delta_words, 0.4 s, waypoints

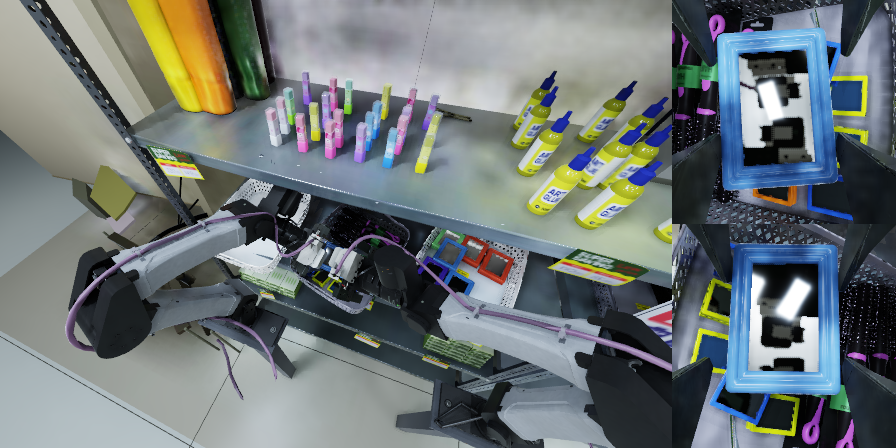R 31 579 314, -68 42 60, 41 -46 79, 87. L -25 572 345, 80 57 -16, -47 45 -76, 74. Camera 700, 0 79 62, 100 0 0

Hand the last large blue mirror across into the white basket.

R right 1 up 3 away 2 tipaway 0 close 40 L right 0 tipaway 0 close 41
